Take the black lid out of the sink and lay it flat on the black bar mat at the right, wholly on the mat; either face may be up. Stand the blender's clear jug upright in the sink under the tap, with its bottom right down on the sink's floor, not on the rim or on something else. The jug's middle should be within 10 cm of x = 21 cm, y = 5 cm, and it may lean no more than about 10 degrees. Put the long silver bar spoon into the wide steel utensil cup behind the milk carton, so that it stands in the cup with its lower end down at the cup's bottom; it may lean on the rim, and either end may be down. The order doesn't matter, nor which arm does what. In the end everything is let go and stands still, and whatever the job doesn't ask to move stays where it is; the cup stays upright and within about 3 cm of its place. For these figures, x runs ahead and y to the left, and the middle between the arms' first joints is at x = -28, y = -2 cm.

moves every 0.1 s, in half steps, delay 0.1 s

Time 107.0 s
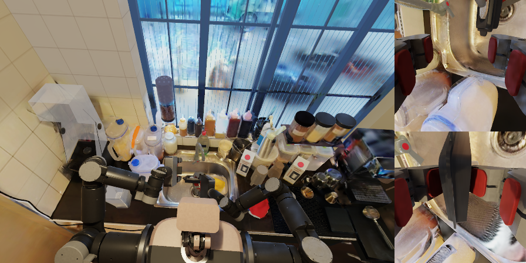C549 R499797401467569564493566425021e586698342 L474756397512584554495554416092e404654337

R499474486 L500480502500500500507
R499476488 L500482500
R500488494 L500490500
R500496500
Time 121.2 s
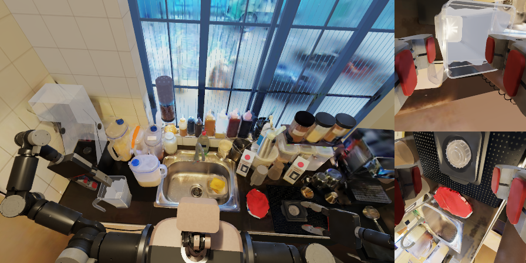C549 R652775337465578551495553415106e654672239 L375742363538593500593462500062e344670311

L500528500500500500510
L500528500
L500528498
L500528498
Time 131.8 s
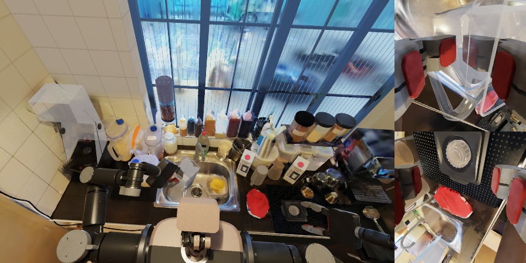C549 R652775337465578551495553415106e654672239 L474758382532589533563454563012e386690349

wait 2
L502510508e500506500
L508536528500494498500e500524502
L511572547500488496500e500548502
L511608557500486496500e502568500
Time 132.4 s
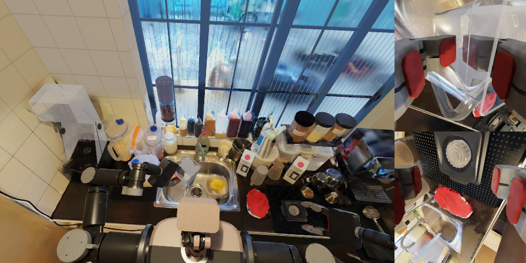C549 R652775337465578551495553415106e654672239 L477762387533588534560452564012e386693349

L507636552500488498500e502578496
L506652536500492500500e501584490
L505656512502500502500e501582484
L505642488502506504500e499574482
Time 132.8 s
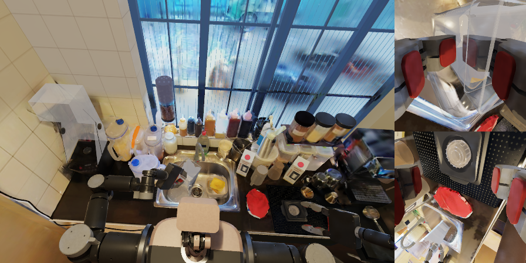C549 R652775337465578551495553415106e654672239 L479790397532587538554450568012e387708348

L503616476500506504500e501558482
L503572480498504502500e499534488
L499530490e500514494
L504522496e502512496
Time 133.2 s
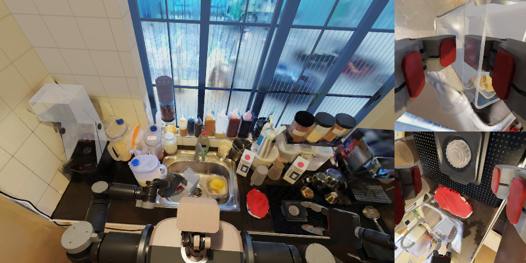C549 R652775337465578551495553415106e654672239 L480807394532587537557451566011e386718345

L498510494
hold
hold
hold
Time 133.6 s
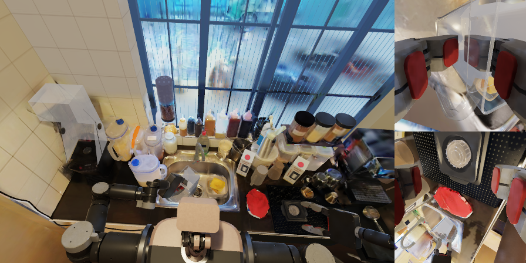C549 R652775337465578551495553415106e654672239 L479809394532587537557451566012e387719345

hold
L500500500500500500510
L500500500500500500510
L500498500500500500519
L500496500500502500516e499520490
L500486500500500500509e500518492
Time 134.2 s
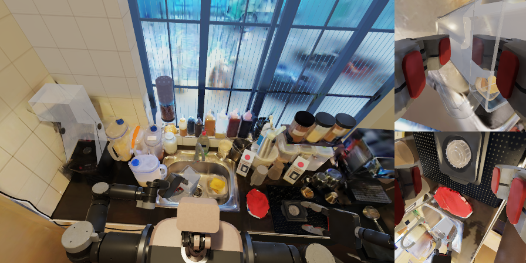C549 R652775337465578551495553415106e654672239 L479809394532587537557451566035e387719345

L502476498
L502474500
L502474502
L500472500e500500500
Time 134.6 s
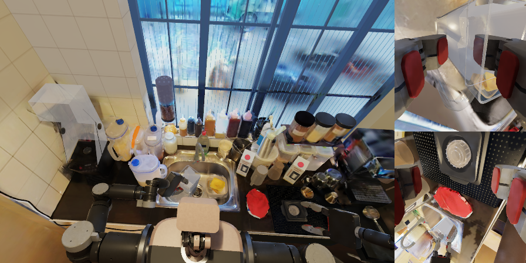C549 R652775337465578551495553415106e654672239 L479805394532587537557451566041e387720344

L500470500e500504498
L502470498
L500470500
L500470502
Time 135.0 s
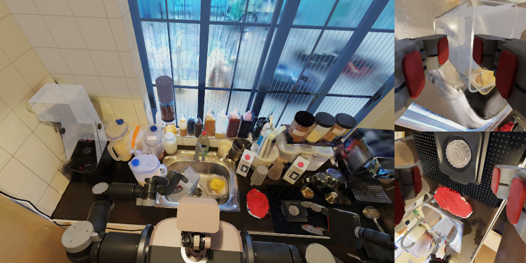C549 R652775337465578551495553415106e654672239 L479799393532587537557452566040e387719345

L500474500
L500474500
L500472500e502498500
L500470500502500500505e502500500
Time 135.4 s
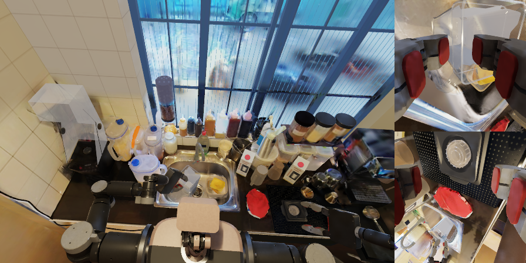C549 R652775337465578551495553415106e654672239 L479793394532587537557451566040e388717346

L502470498
L500482498
L500480500500500498505
L498476498
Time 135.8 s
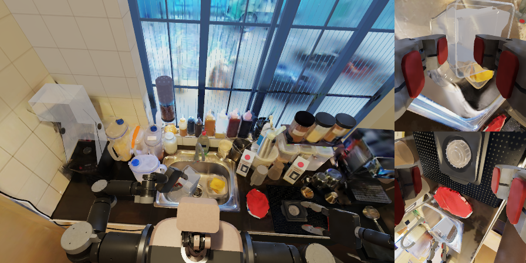C549 R652775337465578551495553415106e654672239 L479789393532587537557451566044e388715346

L498470500
L498470500
L500482500
L500482500500500500536e508502502
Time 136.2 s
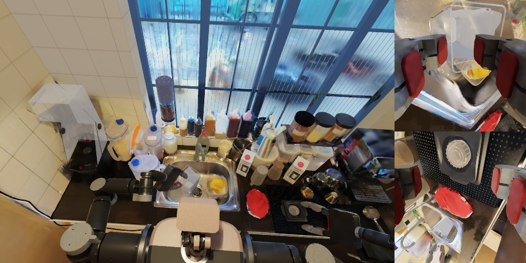C549 R652775337465578551495553415106e654672239 L478784393532587537557451566044e388713347

L498474498500500500538e508498502
L502470496500500500513
L500470498
L500470500
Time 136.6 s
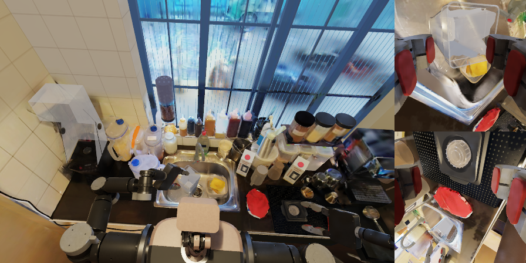C549 R652775337465578551495553415106e654672239 L478779392532587537557451566081e389711348

L498470500
L498480500
L500480500500500500527
L500474500500500500527
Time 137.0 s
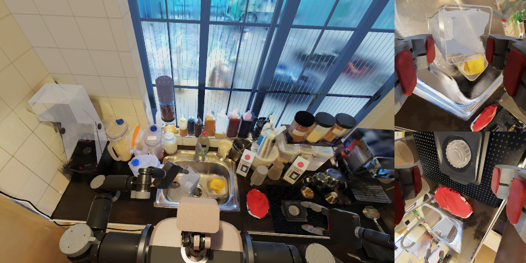C549 R652775337465578551495553415106e654672239 L478774392532587537557451566088e390708349

L502476502500500500509
L502488500
L500496500e502508500
Le500510498
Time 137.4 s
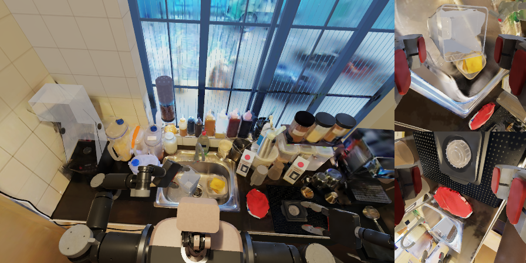C549 R652775337465578551495553415106e654672239 L478770392532587537557451566106e390706349

hold
hold
hold
hold
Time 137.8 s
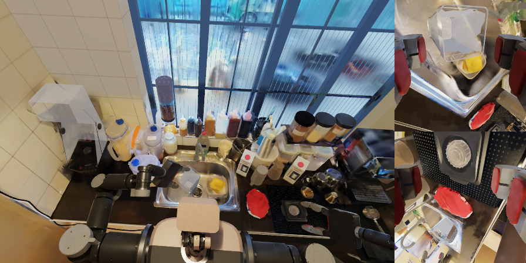C549 R652775337465578551495553415106e654672239 L478770392532587537557451566106e391706349

hold
hold
hold
hold
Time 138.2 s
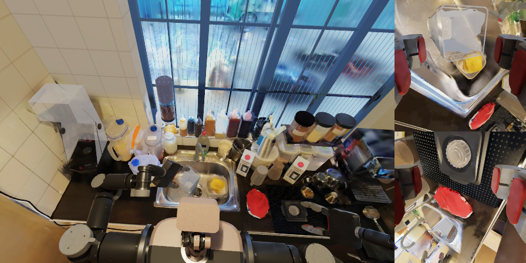C549 R652775337465578551495553415106e654672239 L478770392532587537557451566106e391706349

hold
hold
hold
hold
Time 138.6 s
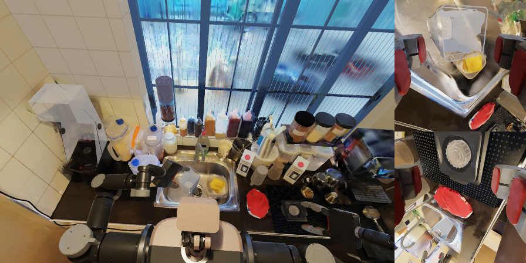C549 R652775337465578551495553415106e654672239 L478770392532587537557451566106e391706349

hold
hold
hold
hold
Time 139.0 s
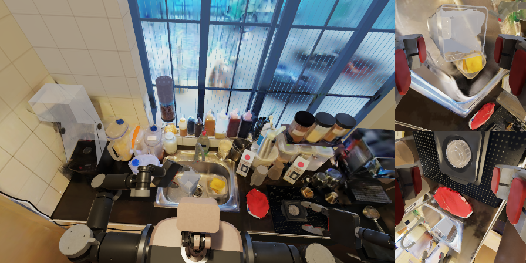C549 R652775337465578551495553415106e654672239 L478770392532587537557451566106e391706349

done
